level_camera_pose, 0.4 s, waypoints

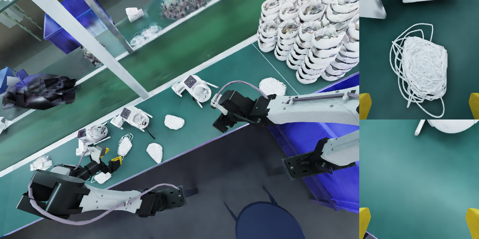R 2 651 276, -45 81 38, 63 -2 78, 93. L -560 666 131, 34 67 66, 89 0 -46, 93. Camera 719, -27 89 37, 96 29 0
R501663319455581538563498578093 L360666283534567566589500454093

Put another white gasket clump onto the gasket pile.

R458663318456586526548498588094 L360666283534567566589500454094
